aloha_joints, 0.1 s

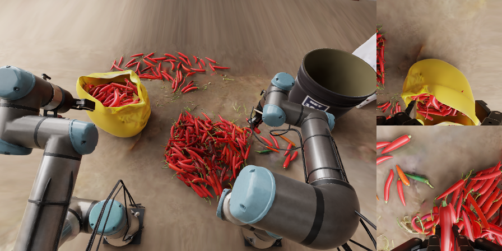R joints 70 -102 120 -110 -86 -50, 419 -295 197, 5 6 -100, -51 86 2, 18. L joints 84 -131 113 -101 -87 -5, 322 416 422, 48 0 -88, 0 100 0, 87. Camera -157 36 1031, 56 -2 -83, 1 -100 3
[1.471, -2.291, 1.978, -1.757, -1.519, -0.090, 0.99, 1.214, -1.776, 2.102, -1.923, -1.506, -0.879, 0.21]

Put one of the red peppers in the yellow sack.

[1.475, -2.291, 1.976, -1.755, -1.521, -0.087, 1.00, 1.469, -1.728, 2.016, -1.944, -1.445, -0.551, 0.20]
